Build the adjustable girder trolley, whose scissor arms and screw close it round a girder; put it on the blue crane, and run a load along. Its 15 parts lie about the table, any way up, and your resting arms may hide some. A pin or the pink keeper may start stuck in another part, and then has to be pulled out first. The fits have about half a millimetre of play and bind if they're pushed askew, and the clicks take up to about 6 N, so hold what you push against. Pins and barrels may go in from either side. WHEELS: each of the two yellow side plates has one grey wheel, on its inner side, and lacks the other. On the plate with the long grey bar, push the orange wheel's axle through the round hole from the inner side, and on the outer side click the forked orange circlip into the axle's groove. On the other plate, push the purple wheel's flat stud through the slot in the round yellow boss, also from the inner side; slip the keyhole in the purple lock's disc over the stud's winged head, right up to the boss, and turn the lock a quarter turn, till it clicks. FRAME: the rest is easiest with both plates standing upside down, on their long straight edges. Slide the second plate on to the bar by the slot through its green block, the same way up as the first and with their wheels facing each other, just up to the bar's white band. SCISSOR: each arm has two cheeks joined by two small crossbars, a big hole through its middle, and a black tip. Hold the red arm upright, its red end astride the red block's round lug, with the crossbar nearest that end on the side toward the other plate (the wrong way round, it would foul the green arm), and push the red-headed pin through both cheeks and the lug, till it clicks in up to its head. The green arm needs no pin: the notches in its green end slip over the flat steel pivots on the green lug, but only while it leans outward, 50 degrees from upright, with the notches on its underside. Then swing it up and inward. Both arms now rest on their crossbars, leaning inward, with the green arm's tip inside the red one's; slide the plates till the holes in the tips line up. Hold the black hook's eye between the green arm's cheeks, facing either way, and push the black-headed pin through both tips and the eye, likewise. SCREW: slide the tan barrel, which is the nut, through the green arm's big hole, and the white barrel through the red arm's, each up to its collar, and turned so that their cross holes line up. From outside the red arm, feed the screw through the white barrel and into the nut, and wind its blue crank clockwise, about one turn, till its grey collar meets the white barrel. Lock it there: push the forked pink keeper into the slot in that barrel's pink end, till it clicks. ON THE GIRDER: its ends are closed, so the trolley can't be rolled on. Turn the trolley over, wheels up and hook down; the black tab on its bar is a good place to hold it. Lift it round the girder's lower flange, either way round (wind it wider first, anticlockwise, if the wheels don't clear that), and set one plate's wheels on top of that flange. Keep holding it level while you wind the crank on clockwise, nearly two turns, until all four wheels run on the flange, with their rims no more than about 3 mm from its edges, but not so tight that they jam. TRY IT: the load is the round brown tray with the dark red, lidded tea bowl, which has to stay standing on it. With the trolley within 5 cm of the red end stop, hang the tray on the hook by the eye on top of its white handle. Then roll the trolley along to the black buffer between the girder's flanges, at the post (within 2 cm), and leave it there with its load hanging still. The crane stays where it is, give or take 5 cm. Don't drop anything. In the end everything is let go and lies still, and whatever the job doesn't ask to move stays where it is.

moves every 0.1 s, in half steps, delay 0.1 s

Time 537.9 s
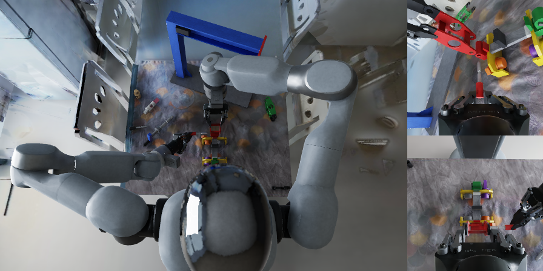C572 R505764347503597475400504501046e576651333 L481790348549561562501571429014e369691290

R488504503499500488490
R492506502502500492490e480514507
R498506500e498514504
R498506496
